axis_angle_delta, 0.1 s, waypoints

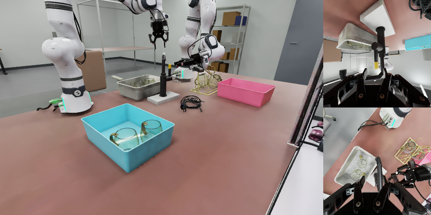R 96 66 344, 9 9 -99, 76 64 13, 64. L 234 95 239, -53 -82 -23, 84 -55 2, 54. Camera 990 -823 429, -64 65 -40, 71 70 1

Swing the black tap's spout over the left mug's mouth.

right position: 1.3 2.0 -0.9; rotation: 0.00 -0.34 0.94 2.6; gripper: 6.4
left position: 0.1 0.0 0.0; rotation: -0.99 -0.01 0.13 0.4; gripper: 5.4
